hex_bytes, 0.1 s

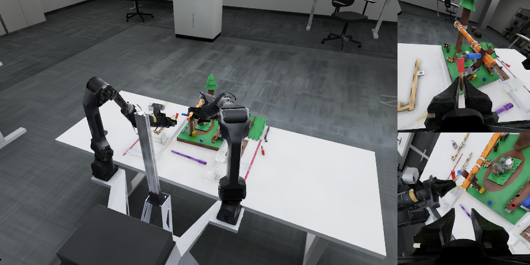R -19 735 1017, -55 76 34, 83 49 26, 35. L -135 802 1096, 68 47 56, 72 -26 -65, 7. Camera 926, 0 62 78, 100 1 0

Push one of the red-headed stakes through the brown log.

7FC804805800800800AA37CA901843743804838FFF
